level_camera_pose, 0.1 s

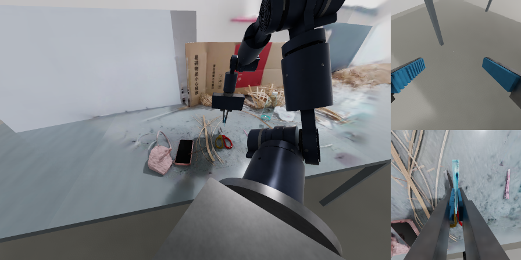R 163 410 617, -1 100 0, 98 1 -18, 5. L -666 757 -112, -60 67 44, 59 0 81, 92. Base. Head -55 38. Camera 486, -1 61 79, 100 2 0
R541602404499600500598501482005 L334689222440567544559500581092 B500500500 E500500

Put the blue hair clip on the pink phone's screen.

R528602397500600500599500485002
